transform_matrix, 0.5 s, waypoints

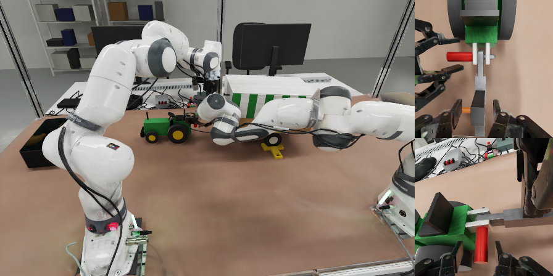R 565 204 109, 70 19 -69, 0 -96 -27, 46. L 610 124 167, 0 6 -100, 100 -4 -1, 45. Camera -546 287 723, 84 -11 -53, -13 -99 1
right matrix: 0.713 -0.002 0.701 0.565 -0.192 -0.962 0.193 0.204 0.674 -0.272 -0.687 0.109; gripper: 0.046
left matrix: 0.037 0.999 -0.005 0.610 0.998 -0.036 0.060 0.124 0.060 -0.007 -0.998 0.167; gripper: 0.045

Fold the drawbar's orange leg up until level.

right matrix: 0.713 -0.007 0.701 0.520 -0.198 -0.961 0.191 0.192 0.673 -0.275 -0.687 0.151
left matrix: 0.038 0.999 -0.004 0.610 0.997 -0.038 0.060 0.124 0.060 -0.006 -0.998 0.177; gripper: 0.046
